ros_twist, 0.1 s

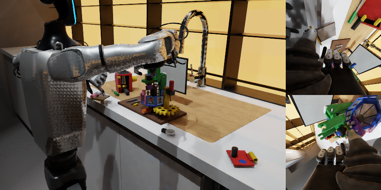R 336 -14 161, 44 33 -83, 47 -88 -9, 35, tips -7 -71 143, -6 -121 144, 3 -82 91, 19 -84 92, 32 -91 85. L 240 187 58, 23 12 -97, 43 -90 -1, 51, tips -7 70 140, -6 136 142, 6 89 85, 19 95 84, 32 100 78. Camera -221 -670 378, 60 73 -33, 77 -64 0

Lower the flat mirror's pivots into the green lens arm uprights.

right_twist: {linear: {x: 0.000, y: 0.000, z: 0.000}, angular: {x: 0.00, y: 0.00, z: 0.00}}
right_gripper: {position: 0.040}
right_thumb: {thumb_x: 0.000, thumb_y: 0.000, thumb_z: 0.000}
right_index: {index_x: 0.000, index_y: 0.000, index_z: 0.000}
right_middle: {middle_x: 0.000, middle_y: 0.000, middle_z: 0.000}
right_ring: {ring_x: 0.000, ring_y: 0.000, ring_z: 0.000}
right_little: {little_x: 0.000, little_y: 0.000, little_z: 0.000}
left_twist: {linear: {x: 0.006, y: 0.004, z: -0.010}, angular: {x: 0.00, y: 0.00, z: 0.00}}
left_gripper: {position: 0.055}
left_thumb: {thumb_x: 0.000, thumb_y: 0.000, thumb_z: 0.000}
left_index: {index_x: 0.000, index_y: 0.000, index_z: 0.000}
left_middle: {middle_x: 0.000, middle_y: 0.000, middle_z: 0.000}
left_ring: {ring_x: 0.000, ring_y: 0.000, ring_z: 0.000}
left_little: {little_x: 0.000, little_y: 0.000, little_z: 0.000}
